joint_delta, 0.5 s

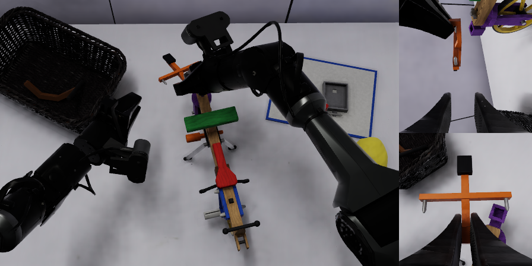R joints 32 126 -113 21 50 -10, 468 31 178, 37 51 -78, 55 -79 -26, 7. L joints -16 89 -38 29 -31 73, 408 132 184, 83 -46 -31, -26 17 -95, 20. Camera 28 14 931, 40 0 -92, 1 -100 0

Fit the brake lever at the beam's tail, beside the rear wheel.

R542478538468458572493 L500500500500500500499
